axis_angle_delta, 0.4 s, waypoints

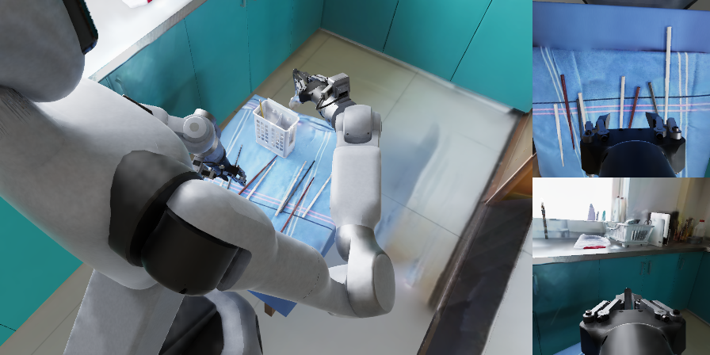R 607 8 395, 50 83 -26, 87 -49 9, 13. L 369 60 106, 25 -14 -96, -14 98 -17, 62. Camera -116 -389 1136, 45 31 -84, 57 -82 0

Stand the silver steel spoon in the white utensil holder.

right position: 0.8 0.8 1.1; rotation: 0.66 0.48 -0.58 10.3; gripper: 0.0
left position: -0.7 -0.5 -0.8; rotation: 0.75 -0.39 -0.54 9.5; gripper: 6.3
